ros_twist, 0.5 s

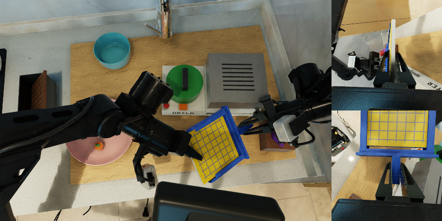R 367 -131 132, -30 81 -50, 77 52 38, 14. L 281 -15 169, -23 -84 -49, 13 47 -87, 7. Camera 208 44 702, 30 4 -95, 13 -99 0

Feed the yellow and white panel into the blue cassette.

right_twist: {linear: {x: 0.000, y: 0.001, z: -0.001}, angular: {x: -0.01, y: 0.00, z: 0.00}}
right_gripper: {position: 0.000}
left_twist: {linear: {x: 0.013, y: -0.015, z: -0.006}, angular: {x: 0.00, y: 0.00, z: 0.00}}
left_gripper: {position: 0.002}
